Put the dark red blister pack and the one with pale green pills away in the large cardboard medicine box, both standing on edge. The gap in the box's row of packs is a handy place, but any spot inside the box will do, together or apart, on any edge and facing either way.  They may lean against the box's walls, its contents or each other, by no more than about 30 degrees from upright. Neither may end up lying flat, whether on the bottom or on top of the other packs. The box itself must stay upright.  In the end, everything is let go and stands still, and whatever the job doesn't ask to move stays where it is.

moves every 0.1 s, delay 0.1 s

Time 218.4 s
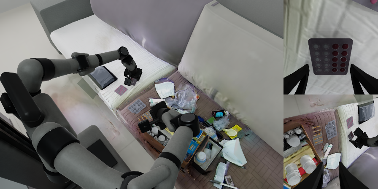C556 R512693353463580547458440568022e497625264 L486763456503600509405500532061e425673407

R501496502 L498505497
R501496502 L499504497
R501496502 L499504497
R501498501 L498505497
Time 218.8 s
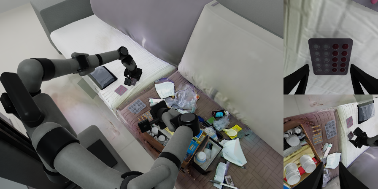C556 R513692353463580548458440568022e497625264 L486763456503600509405500532061e425673407

L498504497
L498504497
L498504497
L498504498500500501495
L498504498499500501495
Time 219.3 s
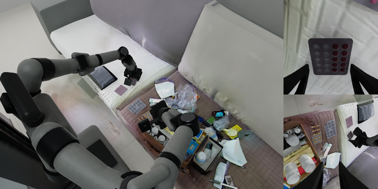C556 R513692353463580548458440568022e497625264 L486763456503600509405500532060e425673407

L497504498499500501494
L498505497500501501494
L497504498500501501494
L496504499500500501494
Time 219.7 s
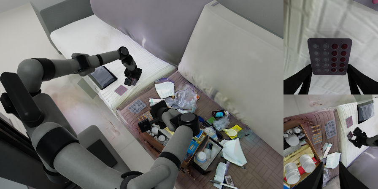C556 R513692353463580548458440568022e497625264 L487763456503600509405500532052e426673407

L497504498500500501494
L497504498500500501495
L496504498499500501495
L496503498499500501507
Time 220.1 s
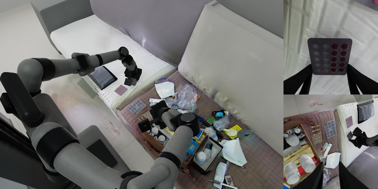C556 R513692353463580548458440568022e497625264 L487763455503600509405500532051e425673407

L496502498
L496498499
L497494500
L497488503
